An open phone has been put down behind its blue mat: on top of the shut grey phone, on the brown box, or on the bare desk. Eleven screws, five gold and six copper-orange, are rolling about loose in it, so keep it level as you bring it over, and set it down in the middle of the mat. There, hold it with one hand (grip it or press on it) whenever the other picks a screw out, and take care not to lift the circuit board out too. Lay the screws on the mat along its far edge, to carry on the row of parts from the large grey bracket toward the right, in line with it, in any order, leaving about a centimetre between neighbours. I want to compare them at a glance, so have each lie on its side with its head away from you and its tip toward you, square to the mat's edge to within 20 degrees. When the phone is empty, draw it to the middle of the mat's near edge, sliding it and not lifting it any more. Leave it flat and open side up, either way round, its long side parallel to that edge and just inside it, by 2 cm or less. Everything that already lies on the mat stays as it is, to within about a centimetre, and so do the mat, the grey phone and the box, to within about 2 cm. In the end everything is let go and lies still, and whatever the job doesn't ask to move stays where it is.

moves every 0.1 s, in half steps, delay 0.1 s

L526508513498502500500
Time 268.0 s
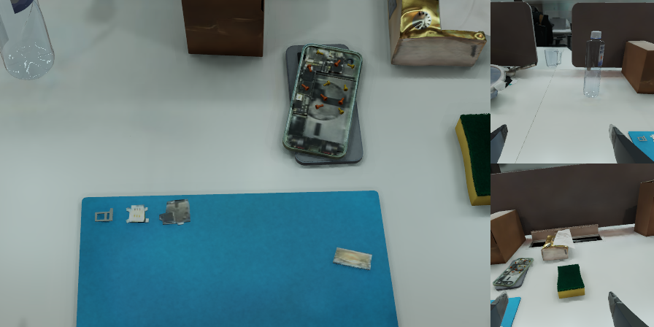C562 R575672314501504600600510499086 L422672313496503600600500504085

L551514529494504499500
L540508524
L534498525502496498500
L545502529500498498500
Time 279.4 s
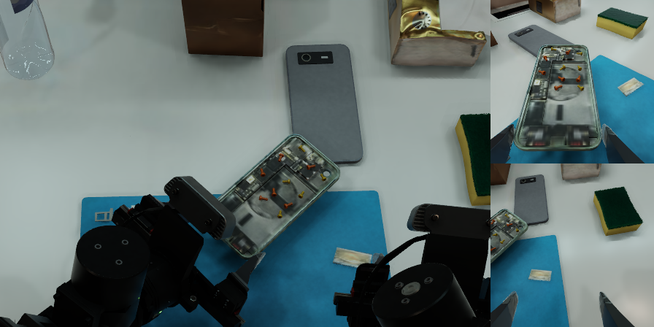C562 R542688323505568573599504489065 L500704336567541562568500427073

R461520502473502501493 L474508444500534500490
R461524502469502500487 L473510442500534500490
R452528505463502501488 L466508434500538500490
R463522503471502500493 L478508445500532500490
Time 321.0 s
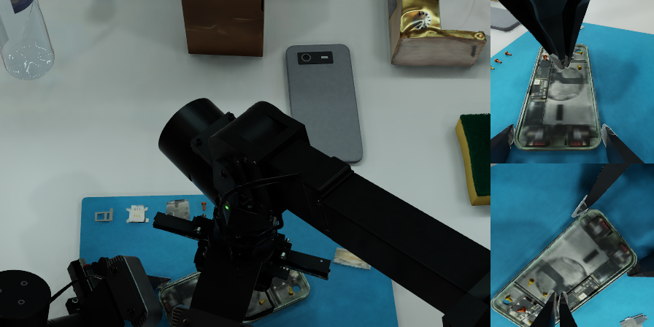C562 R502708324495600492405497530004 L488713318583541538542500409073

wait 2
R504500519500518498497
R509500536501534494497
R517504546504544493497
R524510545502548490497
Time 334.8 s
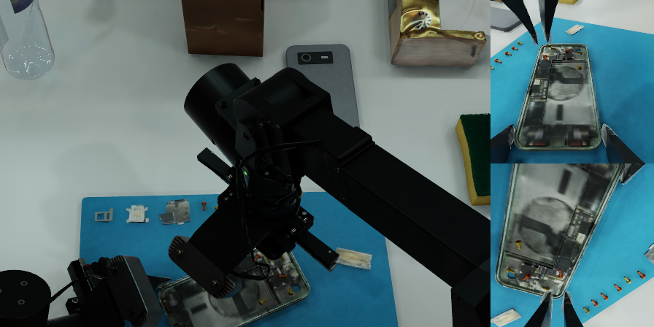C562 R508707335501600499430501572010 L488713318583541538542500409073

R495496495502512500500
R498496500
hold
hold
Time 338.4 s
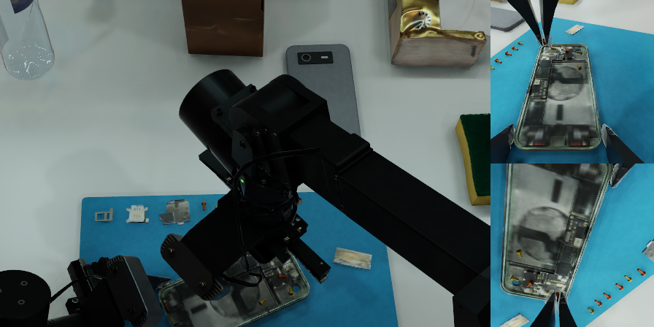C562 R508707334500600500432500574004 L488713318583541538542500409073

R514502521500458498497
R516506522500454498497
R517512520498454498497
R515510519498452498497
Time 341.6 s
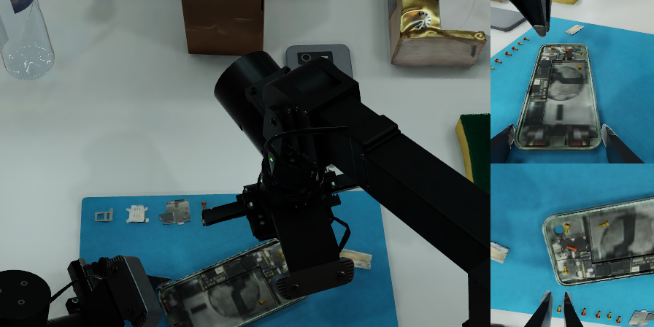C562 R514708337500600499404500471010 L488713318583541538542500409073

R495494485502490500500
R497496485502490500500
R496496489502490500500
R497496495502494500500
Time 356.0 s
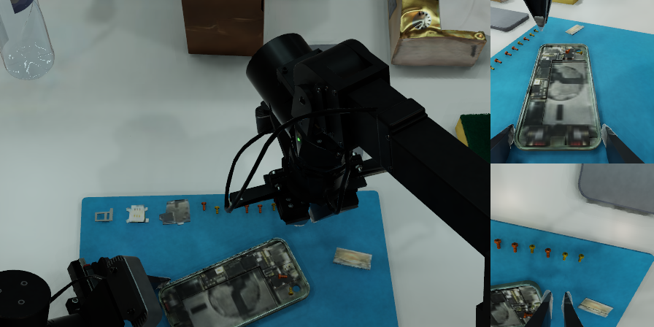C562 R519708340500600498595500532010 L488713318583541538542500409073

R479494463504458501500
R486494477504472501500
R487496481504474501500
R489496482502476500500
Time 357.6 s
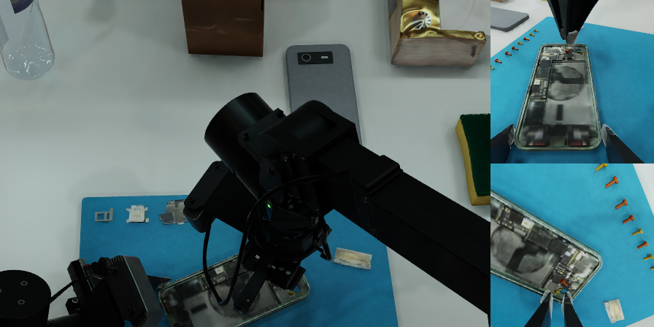C562 R513708328500600499536501593010 L488713318583541538542500409073

R500496502502410500500
R500496500502458500500
R500496500502488500500
R498496500
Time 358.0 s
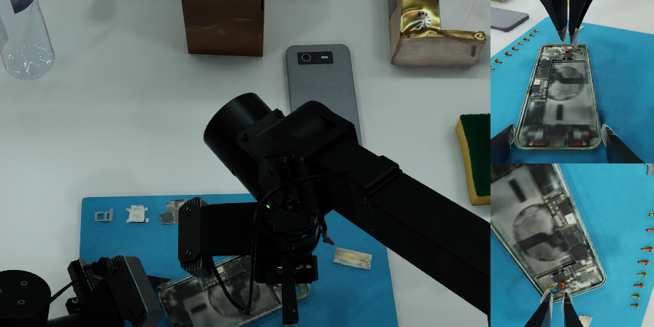C562 R513707328500600499498501600010 L488713318583541538542500409073

R498496500
hold
hold
hold
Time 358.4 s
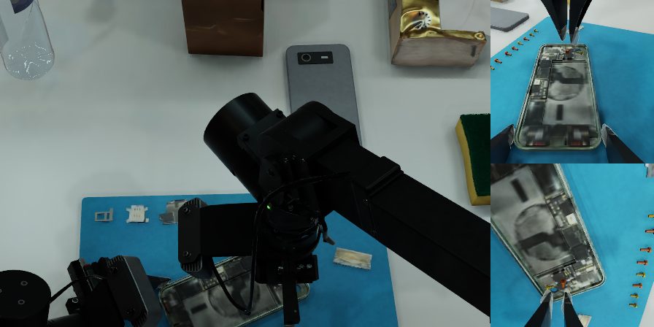C562 R513707328500600500497500600010 L488713318583541538542500409073

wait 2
R502518502500498500500
R501536504500494500500
R501538504
R501536504
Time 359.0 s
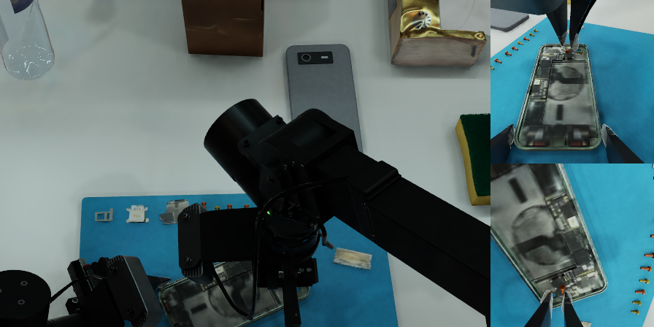C562 R513711328500600501495499600010 L488713318583541538542500409073

R501522504
R500512502
R502506500498500500489
R502506500498500498489
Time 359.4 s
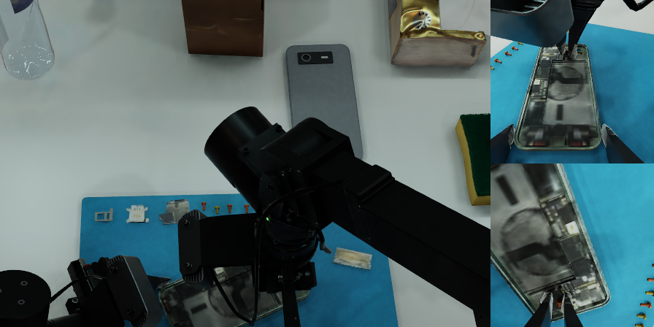C562 R513713328499600501494499600004 L488713318583541538542500409073

R502506500
R502506500
R502506498
R502476498
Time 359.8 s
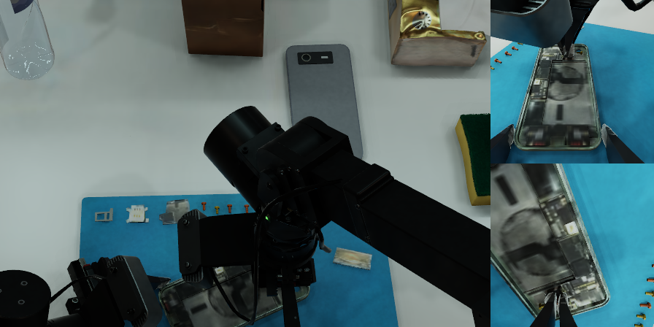C562 R513713328500600501494499600004 L488713318583541538542500409073

R502448498
R502454498
R502474498
R500492498
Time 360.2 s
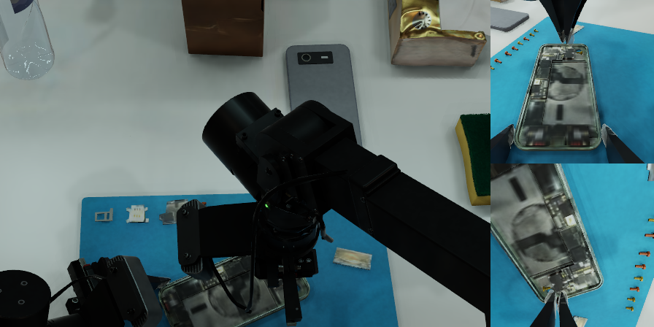C562 R513707328501600500494500600004 L488713318583541538542500409073

R500492500
R500494500
R500496500
R498496500
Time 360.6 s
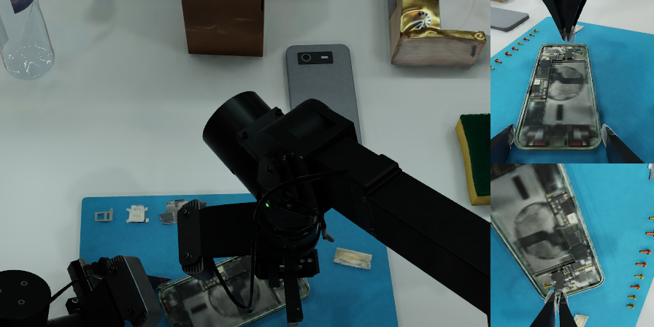C562 R513707328501600500494500600004 L488713318583541538542500409073

R500498500
hold
R500500500500548502497
R500500500498596502497
R498500500497626504497
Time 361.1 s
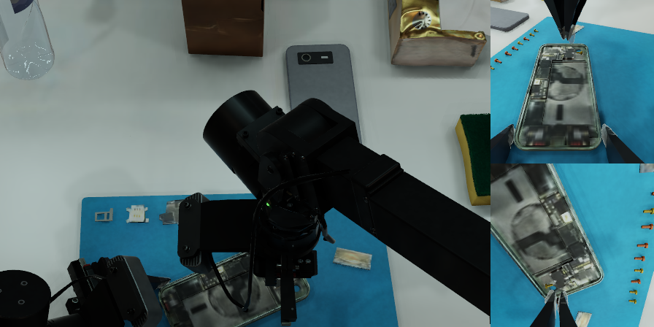C562 R513707328501600500518500598004 L488713318583541538542500409073

R498500500497636504497
R509502514500606502497
R521504529500574502497
R529504540500554502497
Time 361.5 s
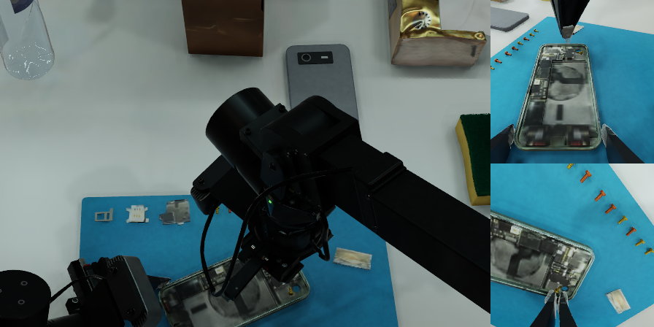C562 R514706330500600500575500567004 L488713318583541538542500409073

R531508541498550500497
R528508536498548500497
R528508534498546500497
R528508536498546500497
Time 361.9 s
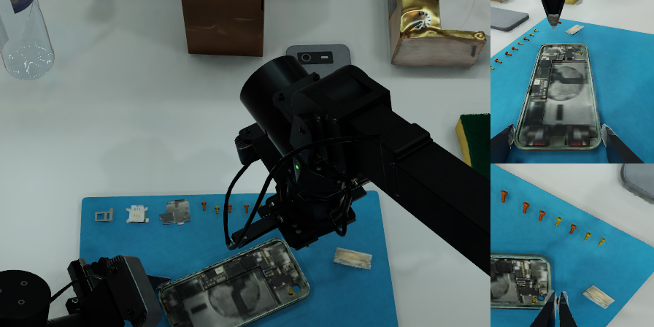C562 R520706338500600500591500542004 L488713318583541538542500409073

R527510538498546500497
R527514538498546500497
R525518538498546500497
R516524532498534500497
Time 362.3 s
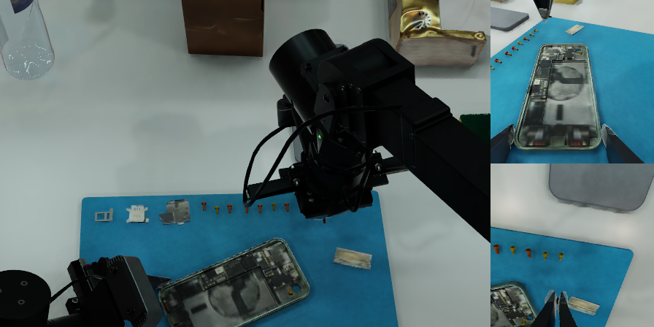C562 R525708345500600500599500515004 L488713318583541538542500409073

R511530529498522500497
R504528521500510500497
R500524520
R497518514
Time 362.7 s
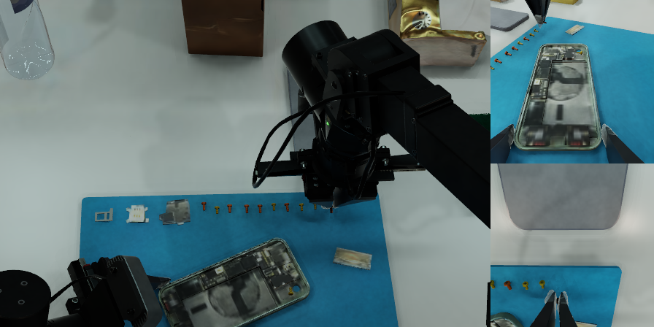C562 R527712349500600500600500506004 L488713318583541538542500409073

R498518508
R499512504
R500510502
R502510502498502500514
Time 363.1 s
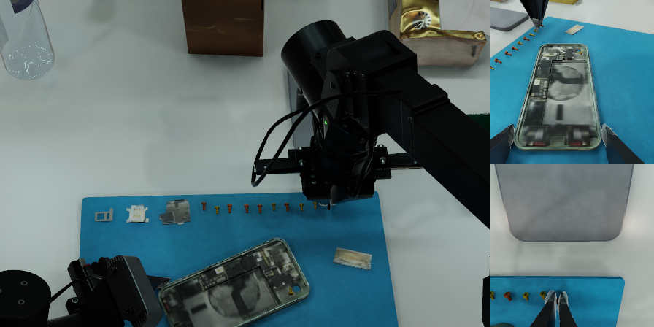C562 R527713350500600500600500505004 L488713318583541538542500409073

R502510502498502500507
R500496500
R500480500
R490470478500496500500
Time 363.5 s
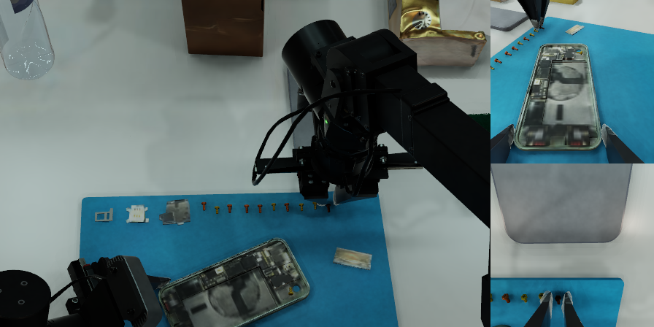C562 R527712351500600500600500505011 L488713318583541538542500409073

R481466453500490500500
R470474435500486500500
R467488430500484500500
R470500435500486500500
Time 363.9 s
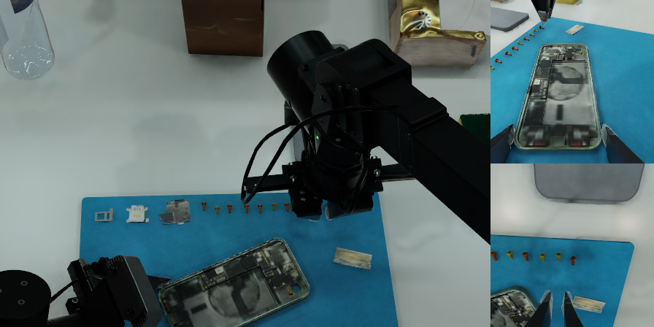C562 R523708340501600499599500513011 L488713318583541538542500409073

R480500466502492500500
R483498474502494502500
R485500473502494502500
R484500466502494500500
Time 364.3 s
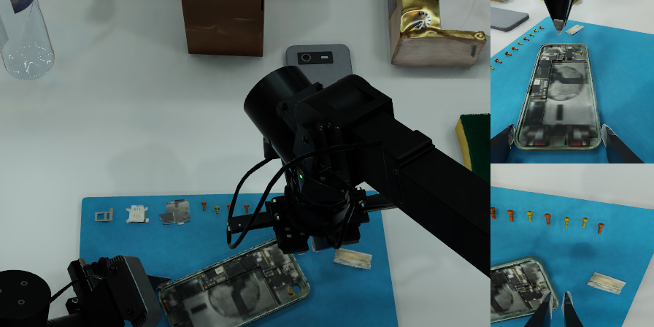C562 R520708332501600499598500518011 L488713318583541538542500409073

R481500472502494500500
R487500483
R493500486
R494500489502498500500
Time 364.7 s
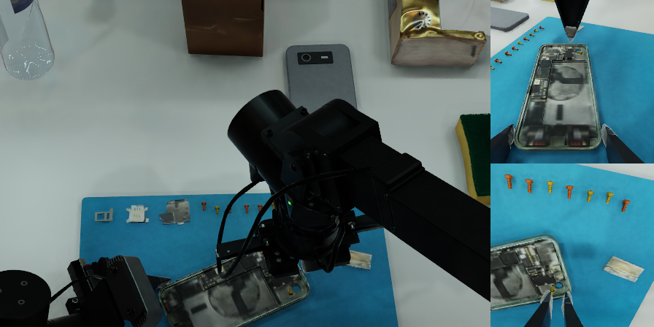C562 R517708328501600499598500521011 L488713318583541538542500409073

R492498488
R492500488502496500500
R493500486
R492500488502496500500
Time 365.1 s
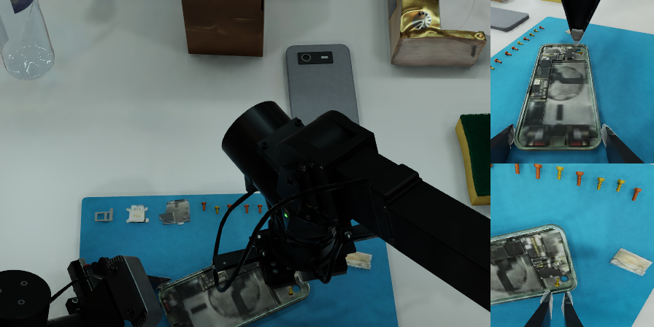C562 R516708325500600499597500523011 L488713318583541538542500409073

R495498495
hold
hold
hold
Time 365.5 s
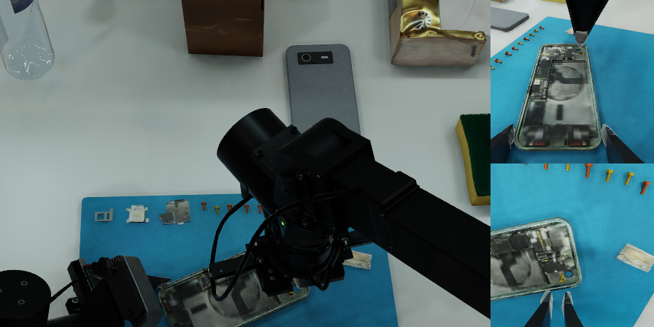C562 R516708324500600499597500524011 L488713318583541538542500409073

R500520502
R502540502
R502532502
R499526504
R499524504
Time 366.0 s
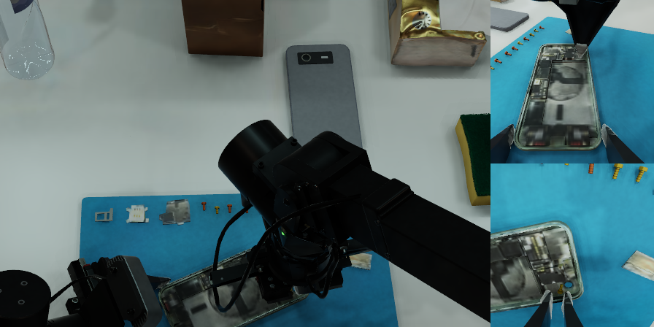C562 R515712324499600500597501524011 L488713318583541538542500409073

R502520502
R502512500
R502506502500502500489
R502506502500502500489
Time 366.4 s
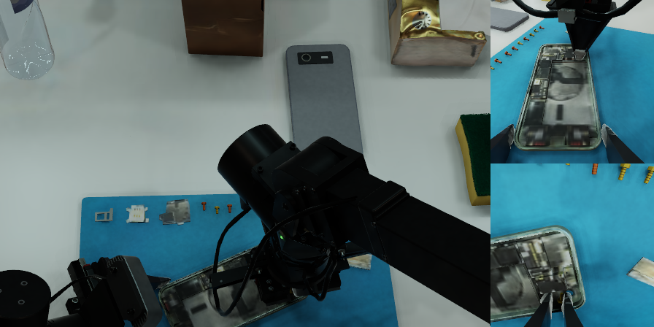C562 R515714324499600500597501524004 L488713318583541538542500409073

R504506501
R504506501
R504506501
R504478501
R504448501
R502454498
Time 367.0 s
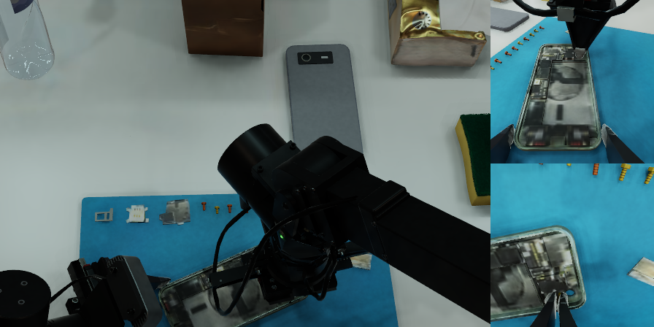C562 R516712324500600499597500524004 L488713318583541538542500409073

R500470498
R501492496
R500492498
R498492500
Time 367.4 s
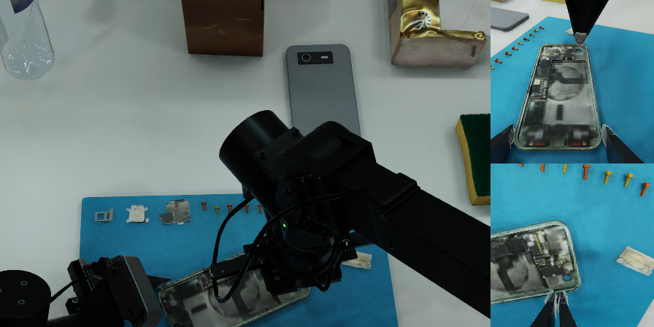C562 R516709325500600500597500524004 L488713318583541538542500409073

R498492498
R498494500
R498496500
R498496500
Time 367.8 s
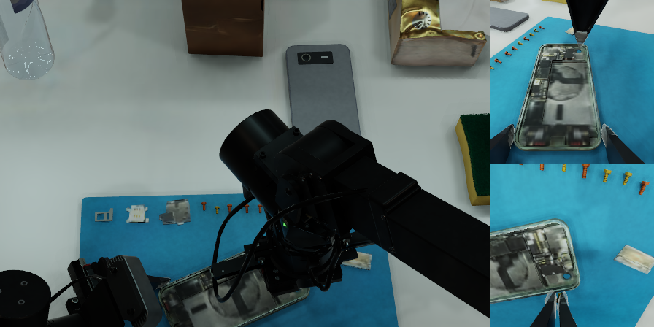C562 R516708325500600500597500523004 L488713318583541538542500409073

hold
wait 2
R498500500500452498497
R498500500500404498497
R500502500500372498497
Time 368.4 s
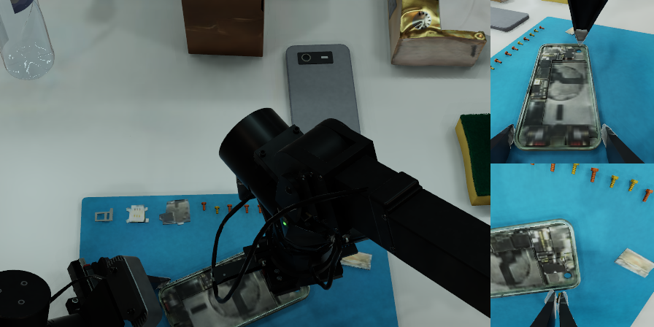C562 R516707325500600500589500546004 L488713318583541538542500409073

R502504498501364496497
R500504498500364498497
R500504498500362498497
R500504498501362496497
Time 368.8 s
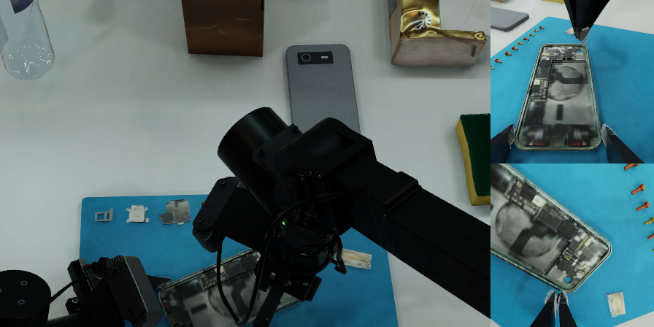C562 R516707325500600500527500596004 L488713318583541538542500409073

R500504498501362496497
R500504498501362496497
R502504498500362498497
R502504498500362498497
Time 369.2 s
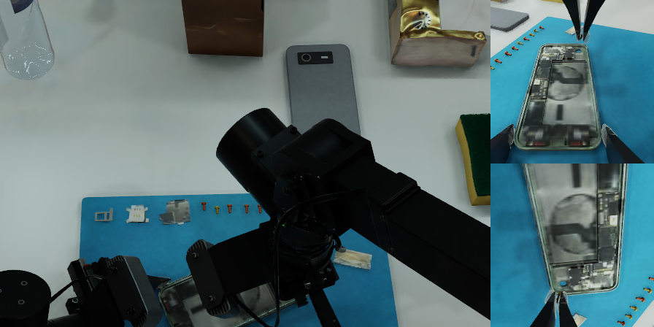C562 R516707325500600501447499585004 L488713318583541538542500409073

R502504498500362498497
R513502517500394498497
R526502534500428498497
R534504545500448498497
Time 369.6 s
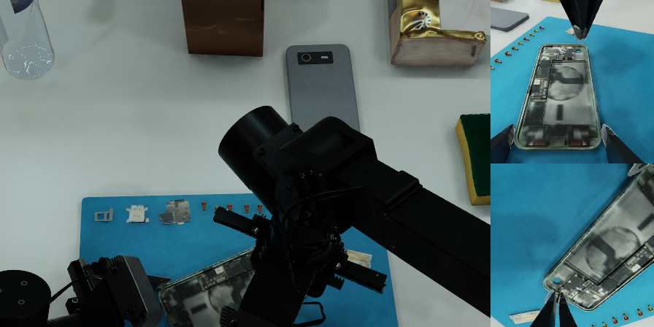C562 R517707328499600501406498535004 L488713318583541538542500409073

R536508544498454498497
R535508542498454498497
R535506542498454498497
R535508542496454497497
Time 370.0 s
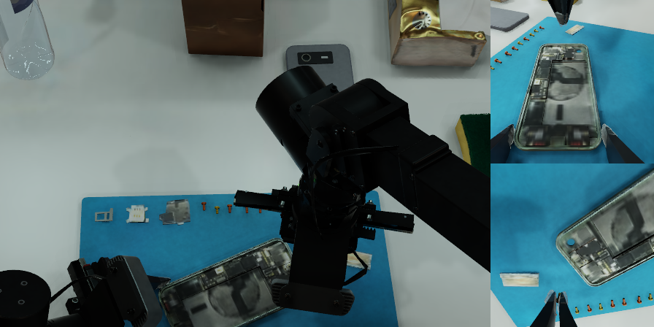C562 R523707337498600502400498509004 L488713318583541538542500409073

R533510541496454497497
R531514539496454497497
R529518540496454497497
R520526533496468497497
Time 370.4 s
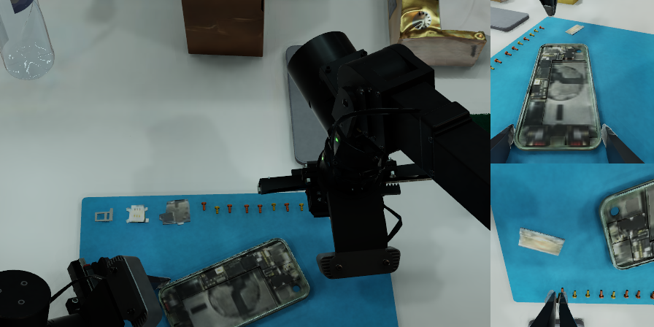C562 R529708346499600502401499483004 L488713318583541538542500409073

R514530523496482497497
R505528515498492498497
R503524515
R504522511
